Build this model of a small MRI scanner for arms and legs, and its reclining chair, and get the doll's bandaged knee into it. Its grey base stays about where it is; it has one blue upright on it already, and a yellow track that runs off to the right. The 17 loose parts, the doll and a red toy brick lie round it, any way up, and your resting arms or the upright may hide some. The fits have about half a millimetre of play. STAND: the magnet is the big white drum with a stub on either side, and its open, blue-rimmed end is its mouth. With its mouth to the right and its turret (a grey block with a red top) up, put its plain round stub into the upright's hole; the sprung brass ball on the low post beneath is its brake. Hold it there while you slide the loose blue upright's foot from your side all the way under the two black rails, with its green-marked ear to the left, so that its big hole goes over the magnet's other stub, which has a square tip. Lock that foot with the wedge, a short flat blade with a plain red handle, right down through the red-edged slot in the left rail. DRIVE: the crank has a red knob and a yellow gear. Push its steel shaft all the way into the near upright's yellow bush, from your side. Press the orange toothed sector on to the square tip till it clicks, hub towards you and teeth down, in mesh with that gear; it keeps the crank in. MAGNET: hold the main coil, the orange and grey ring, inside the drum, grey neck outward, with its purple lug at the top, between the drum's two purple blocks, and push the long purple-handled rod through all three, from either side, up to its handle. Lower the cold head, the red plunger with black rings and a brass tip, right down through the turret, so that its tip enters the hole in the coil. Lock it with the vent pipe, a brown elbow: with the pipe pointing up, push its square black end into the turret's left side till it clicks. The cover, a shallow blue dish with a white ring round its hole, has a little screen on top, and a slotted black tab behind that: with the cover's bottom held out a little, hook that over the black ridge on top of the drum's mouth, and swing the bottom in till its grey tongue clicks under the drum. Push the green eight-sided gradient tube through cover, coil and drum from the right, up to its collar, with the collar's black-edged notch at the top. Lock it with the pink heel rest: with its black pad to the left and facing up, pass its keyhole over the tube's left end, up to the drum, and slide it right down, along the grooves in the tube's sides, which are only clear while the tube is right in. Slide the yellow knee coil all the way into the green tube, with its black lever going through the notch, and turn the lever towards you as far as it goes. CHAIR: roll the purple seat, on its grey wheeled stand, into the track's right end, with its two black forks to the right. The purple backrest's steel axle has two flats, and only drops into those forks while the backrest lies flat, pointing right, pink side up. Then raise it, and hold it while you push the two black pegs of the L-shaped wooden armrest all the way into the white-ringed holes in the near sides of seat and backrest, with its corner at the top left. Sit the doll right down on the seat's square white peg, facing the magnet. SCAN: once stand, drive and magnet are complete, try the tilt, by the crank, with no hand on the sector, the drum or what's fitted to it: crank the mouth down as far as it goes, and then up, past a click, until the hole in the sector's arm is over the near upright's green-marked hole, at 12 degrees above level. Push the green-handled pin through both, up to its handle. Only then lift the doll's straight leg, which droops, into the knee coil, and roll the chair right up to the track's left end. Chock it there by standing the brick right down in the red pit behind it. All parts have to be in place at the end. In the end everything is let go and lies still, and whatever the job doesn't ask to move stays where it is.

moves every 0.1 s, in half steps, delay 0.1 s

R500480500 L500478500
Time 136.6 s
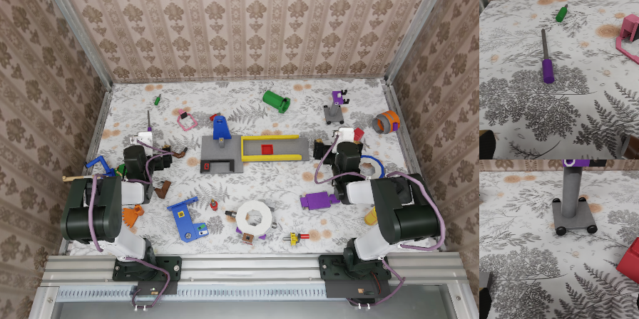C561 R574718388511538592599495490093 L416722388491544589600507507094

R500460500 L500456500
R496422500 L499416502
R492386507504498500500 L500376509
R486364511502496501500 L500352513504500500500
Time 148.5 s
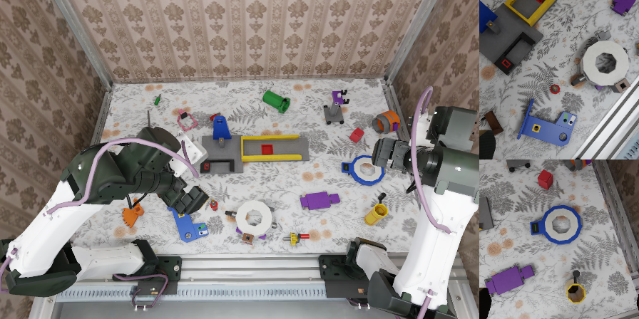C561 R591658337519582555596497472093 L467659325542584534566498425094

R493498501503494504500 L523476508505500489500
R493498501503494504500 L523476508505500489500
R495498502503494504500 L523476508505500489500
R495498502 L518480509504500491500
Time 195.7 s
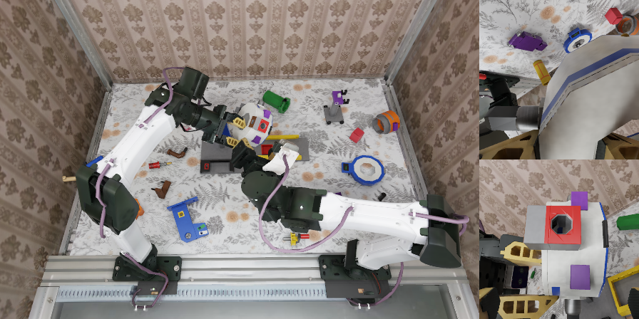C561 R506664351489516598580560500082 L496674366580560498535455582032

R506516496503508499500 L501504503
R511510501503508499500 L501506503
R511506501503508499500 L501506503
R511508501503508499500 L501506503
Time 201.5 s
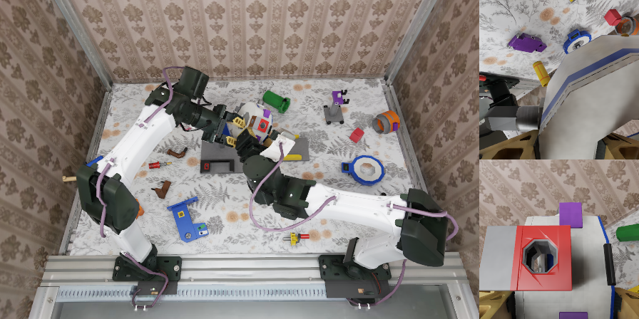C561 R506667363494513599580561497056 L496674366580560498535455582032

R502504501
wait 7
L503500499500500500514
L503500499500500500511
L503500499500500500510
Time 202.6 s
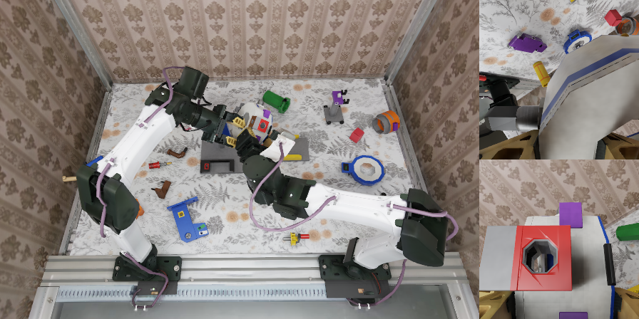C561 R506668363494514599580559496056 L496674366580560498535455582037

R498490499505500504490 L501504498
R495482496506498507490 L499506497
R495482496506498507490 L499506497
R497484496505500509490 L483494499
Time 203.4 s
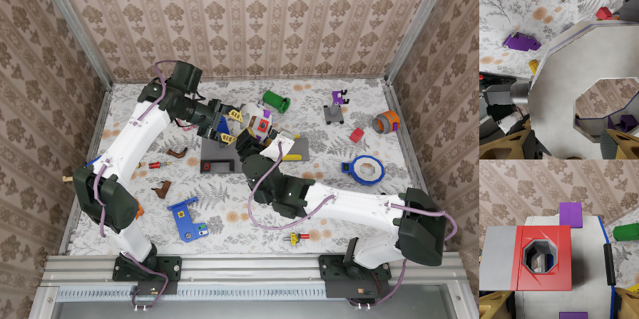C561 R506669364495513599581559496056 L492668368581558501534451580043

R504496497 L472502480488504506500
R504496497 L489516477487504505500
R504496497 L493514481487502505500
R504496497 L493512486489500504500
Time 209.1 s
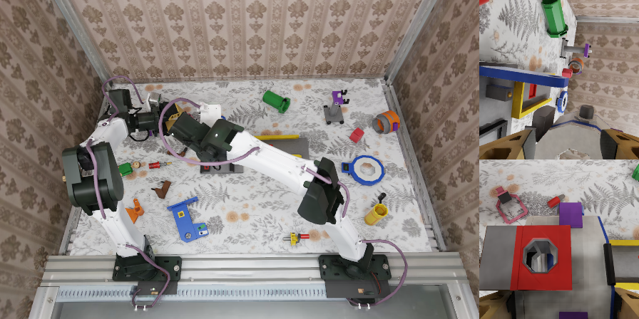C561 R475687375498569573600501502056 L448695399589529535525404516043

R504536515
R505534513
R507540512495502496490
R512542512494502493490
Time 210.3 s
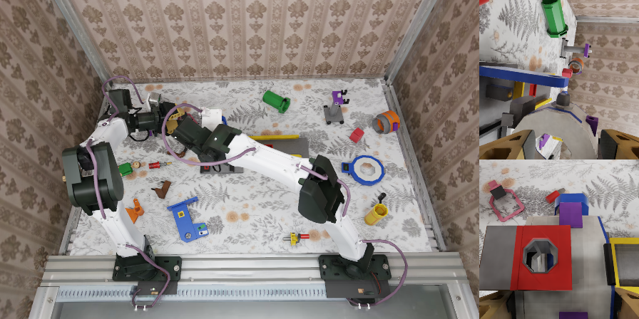C561 R475693378498569573600502501056 L448695399589529535525404516043

R510518502494500493490
R505518498494500493490
R503516495496498494490
R502514496496500494490
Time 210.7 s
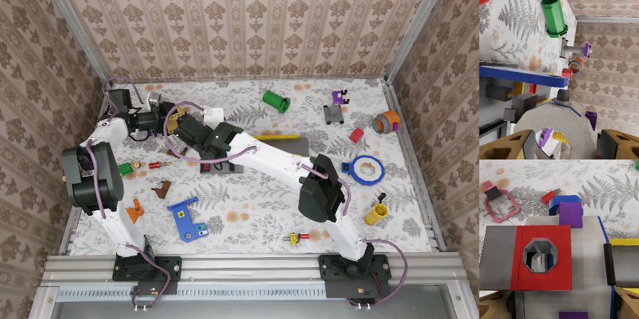C561 R476694379499569572600501500056 L448695399589529535525404515043

R499510497
R499508497
hold
R496486500
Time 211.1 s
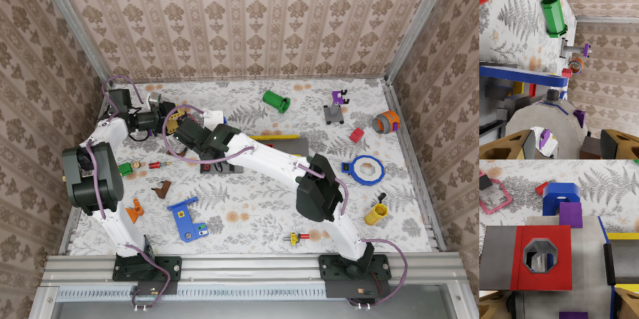C561 R477697378502571570600497501056 L448695399589529535525404515043

R496488500
R497488501
R499492502
R499494502
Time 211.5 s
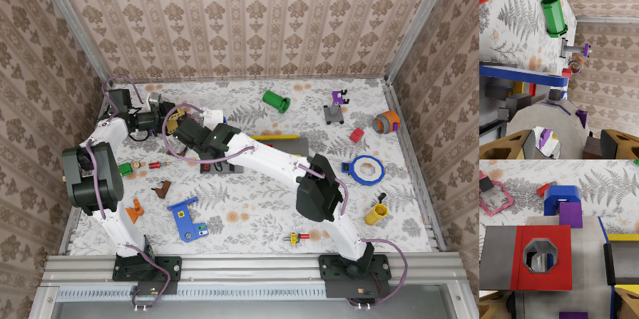C561 R477696378501571570600498501056 L448695399589529535525404516043

R499494502
R499494502
R499494502
R500496500
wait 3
R499502502501500503490
R498506504
R498508504503500504490
R496510503
R500512504
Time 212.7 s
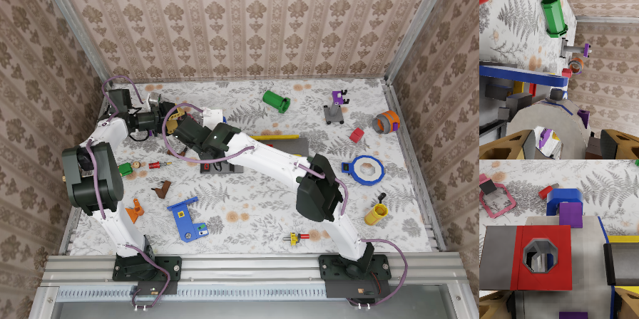C561 R476696379500570571600499501056 L448695399589529535525404516043

R501506507
R501504507
R502504505
R504506506
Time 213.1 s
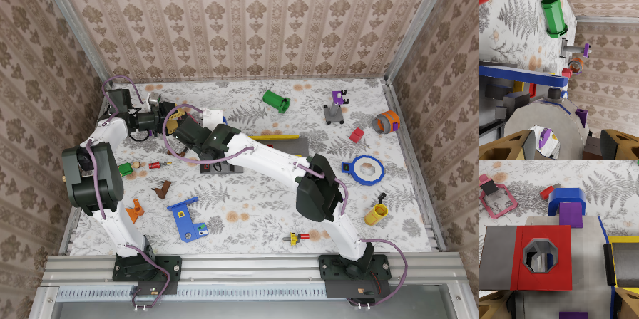C561 R476697379500570571600500501056 L448695399589529535525404516043

R504506506
R502506505
R505506504
R505506504
R504504502
hold
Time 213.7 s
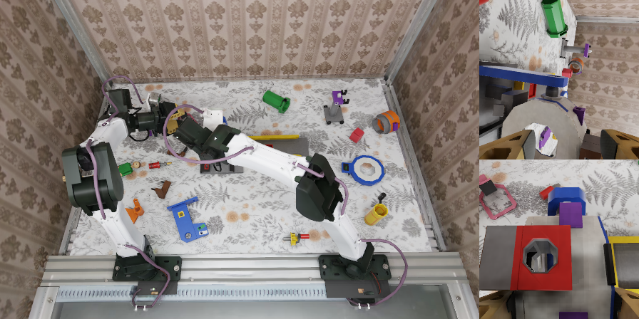C561 R476697380500570572600500500056 L448695399589529535525404516043

hold
R504498497
R504498497
R504498497
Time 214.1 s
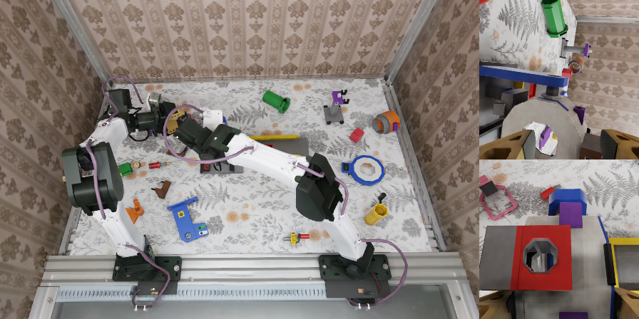C561 R476698380499570572600500501056 L448695399589529535525404516043

R504498497
R504498497
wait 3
R505498498
R506498496499500497490
R506500496
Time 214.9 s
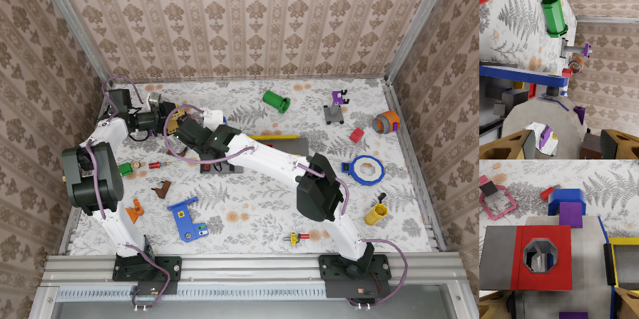C561 R476697380499570572600500501056 L448695399589529535525404516043

R504500497
R504500497
R504500497
R504500497
R504500497
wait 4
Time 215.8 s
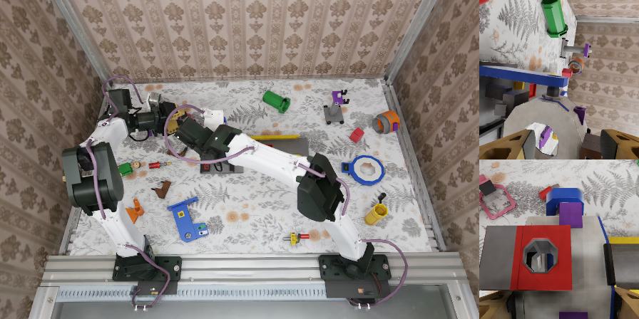C561 R476697379500570572600500501056 L448695399589529535525404516043

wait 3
R499500502
R500500504
R498500508
R499500511
R498500513
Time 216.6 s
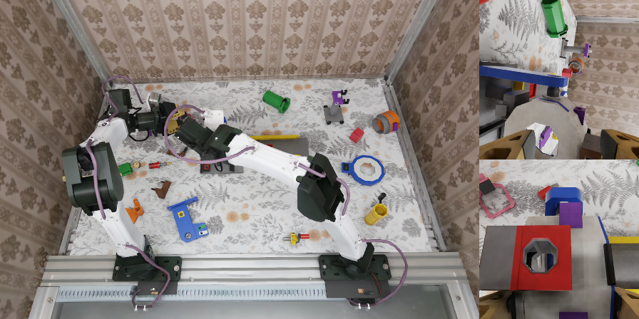C561 R477697379500570571600499501056 L448695399589529535525404516043

R499500517
R499500517
R498498514
R496500514
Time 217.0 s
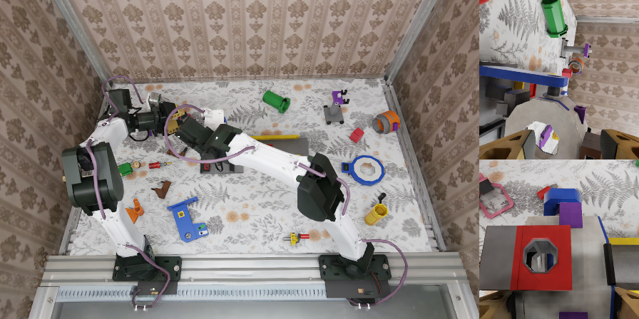C561 R477697380500570571600498501056 L448695399589529535525404516043

R494500513
R494500513
R494498513
R492500512
R489500510
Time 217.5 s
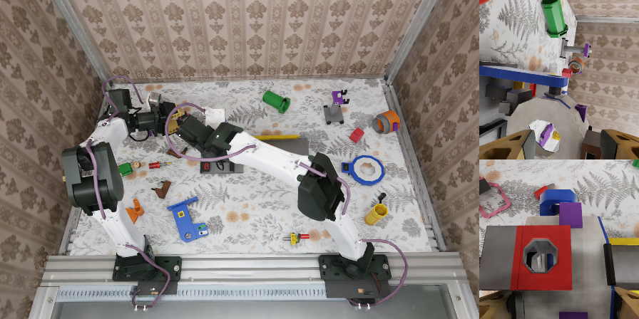C561 R478697380501571571600498501056 L448695399589529535525404516043

R489504510
R489506510
R489506510
R489506510
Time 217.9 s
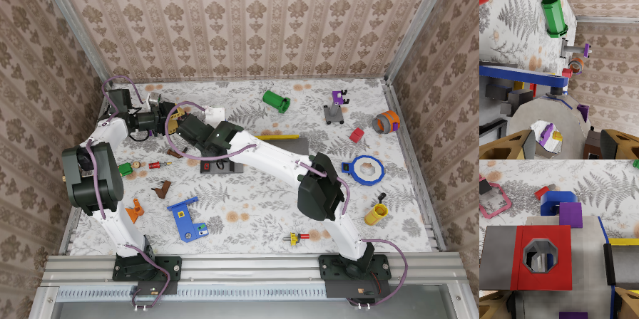C561 R478696380501571570600498501056 L448695399589529535525404516043

R489506508
R491502509505502504490
R494500508505502504490
R494500508505502504490
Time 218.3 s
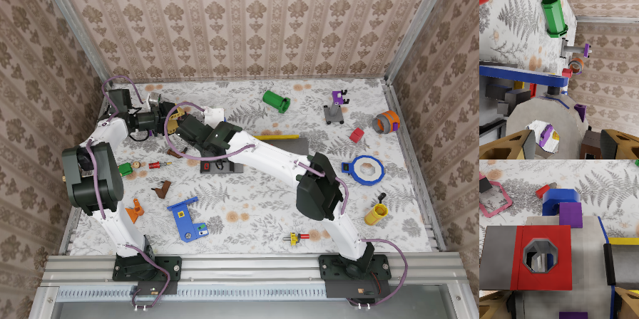C561 R477697380501571570600497502056 L448695399589529535525404516043

R494500508505502504490
R494500508505502504490
R494500508505502504490
R494500508505502504490
R494500508505502504490
R494500508505502504490
R494500508505502504490
R494500508505502504490
R492500503505502504490
R490500498505500504490
R490500498505500503490
R490500493505500503490
R494502488
R499500484
R499500484
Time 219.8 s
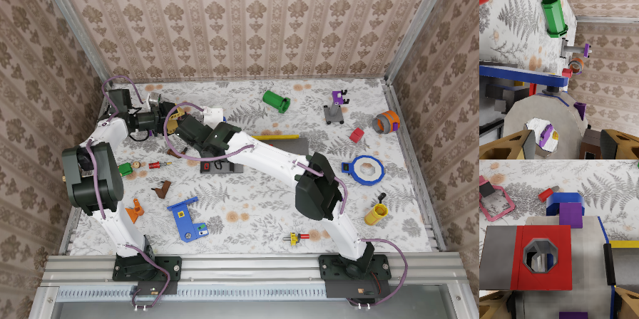C561 R476698381500570572600499501056 L448695399589529535525404516043

R499498484
R499498484
R501498485
R501498485
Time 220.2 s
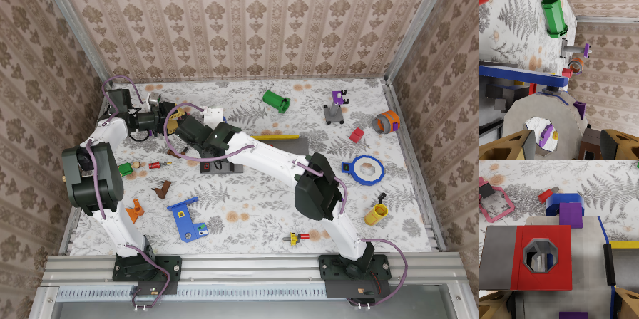C561 R476698381500569572600499501056 L448695399589529535525404516043

R501496485
R501496483
R501496483
R503494484
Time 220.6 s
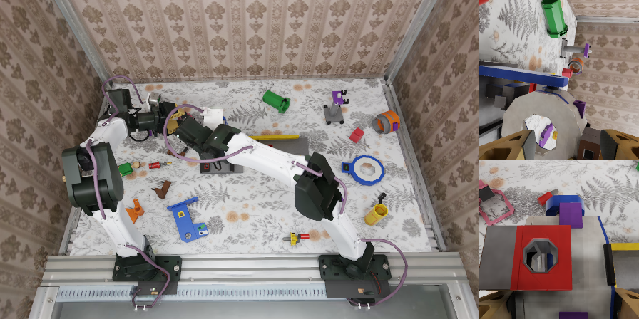C561 R476698382501568573600499500056 L448695399589529535525404516043

R502494486
R502494486
R502496486
R506496492
R507494499
R506496501
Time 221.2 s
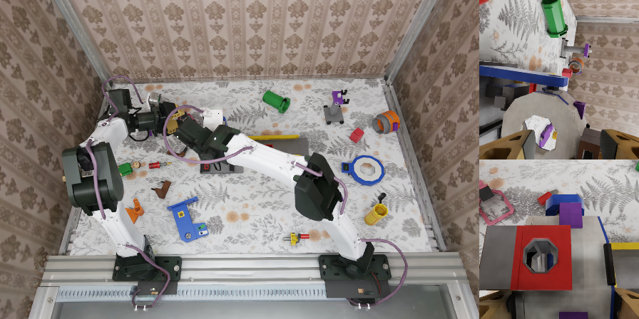C561 R476698381501568573600499500056 L448695399589529535525404516042

R506496505496498500490
R506496510
R507496512
R506496516
R506494520
R504494524
R503494521
R501496521
R501498521
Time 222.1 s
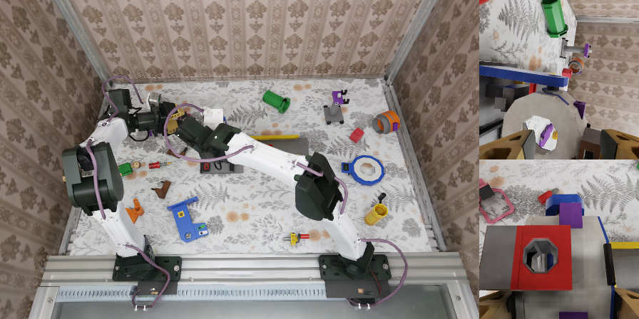C561 R476698381500569572600499500056 L448695399589529535525404516042

R502498519
R502496519
R501496521
R500498518
R499500517
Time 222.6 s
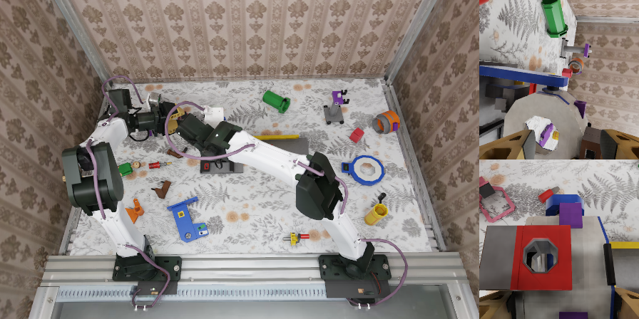C561 R476697382499571571600499502056 L448695399589529535525404516042

R497502516
R498502514504504500490
R498502514506504501490
R498502513506504501490
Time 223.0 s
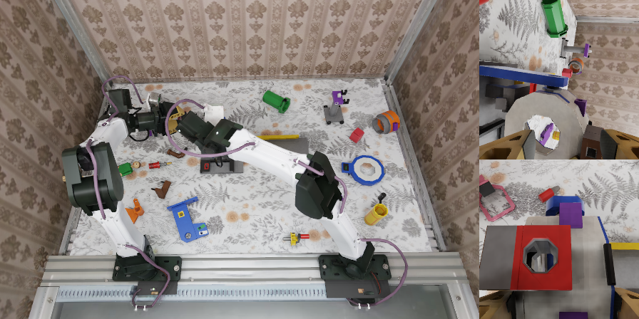C561 R476697382499571570600499502056 L448695399589529535525404516042

R498502508504504500490
R498502508
R499500506
hold
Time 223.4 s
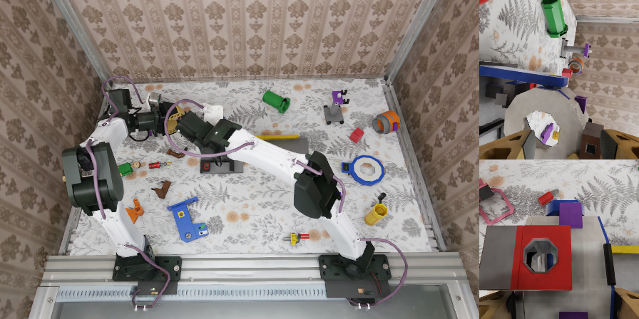C561 R476697383500570571600498501056 L448695399589529535525404516042

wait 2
L475490497503494499500
L449478491506488501500
L429468482511482501500
L416458476514480502500
L418456472517480501500
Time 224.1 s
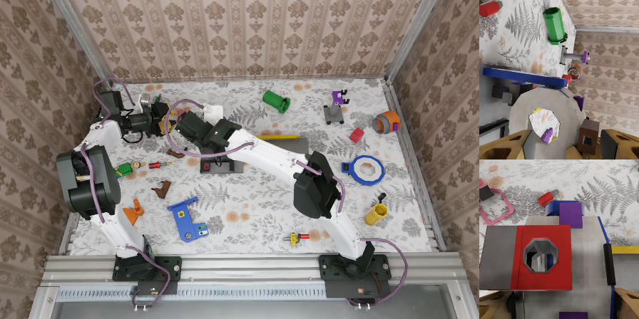C561 R476698383500570571600498501056 L440693398586529542524404516042

L448468480514490502500
L451474472513490502507
L447472468514490502507
L434466458516484503500
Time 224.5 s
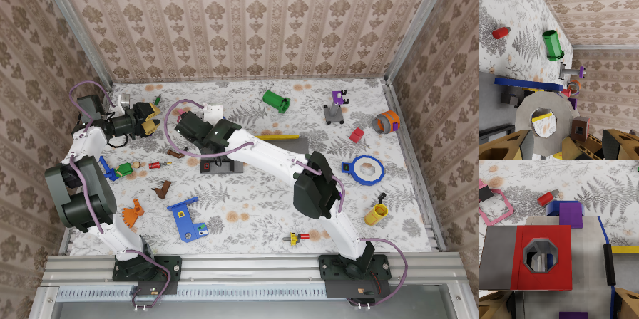C561 R476698383500570571600498501056 L429688395581528552525404512047

L446466465517488501500
L453466460518490504500
L454466458518490504500
L443462448520486505500
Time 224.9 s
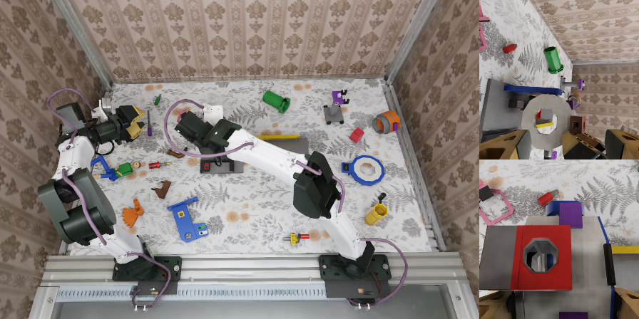C561 R476698383500570571600498501056 L418683389573526563527404508048

L454468456518490504500
L463466452521490508508
L466468446522490510508
L457464437523486513500
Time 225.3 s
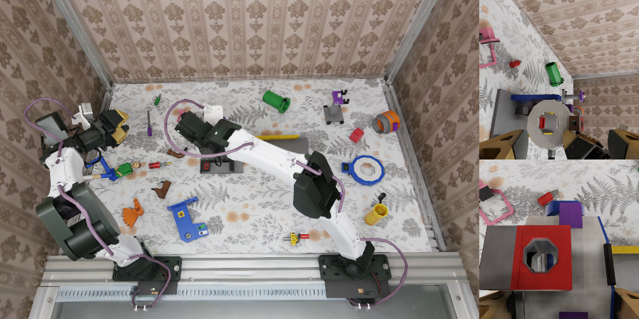C561 R476698383500570571600498501056 L410678382566524571531405504054

L458450429530486521500
L468448423532488526500
L486450422534492532508
L499452427534496536508
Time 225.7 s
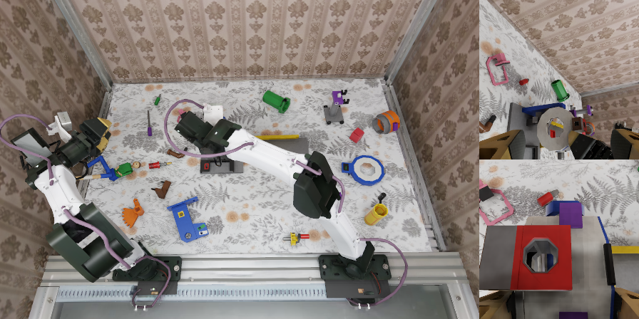C561 R476698383500570571600498501056 L402670371554521582543410495057

L517458435533502538508
L527462442532506540500
L538466452531510541506
L545466457531512541500
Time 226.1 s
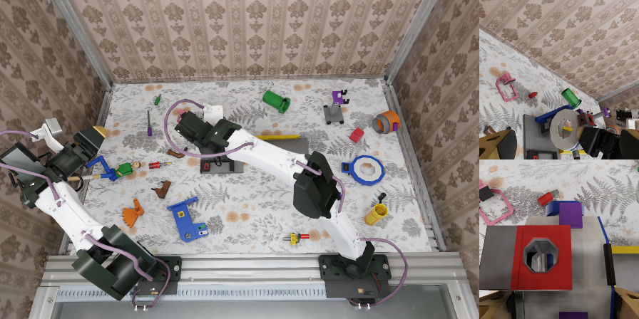C561 R476698383500570571600498501056 L404661361547517587562424482067

L553470463529516541505
L556472467529520542500
L558474470527522541500
L561472474527524541500
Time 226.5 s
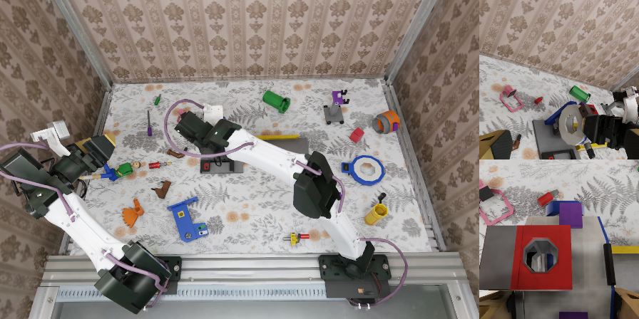C561 R476698383500570571600498501056 L411656355547516587576443469072

L570464474530528543500
L573458473533530547500
L571460472533530547500
L571464472532530544500
